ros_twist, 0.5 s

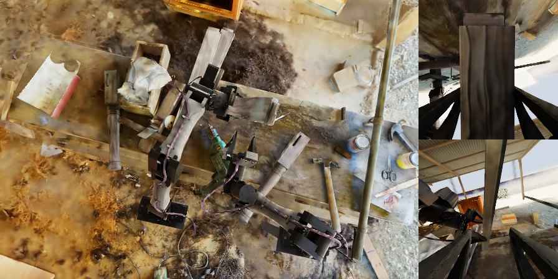R 314 46 327, 98 -6 17, -2 -97 -22, 60. L 447 82 258, 15 -74 -66, 94 -9 32, 76. Camera 97 123 1138, 22 5 -97, 21 -98 0

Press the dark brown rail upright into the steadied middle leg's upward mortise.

right_twist: {linear: {x: 0.000, y: -0.001, z: 0.000}, angular: {x: 0.00, y: 0.00, z: 0.00}}
right_gripper: {position: 0.060}
left_twist: {linear: {x: -0.001, y: 0.001, z: 0.000}, angular: {x: 0.00, y: 0.01, z: 0.00}}
left_gripper: {position: 0.034}
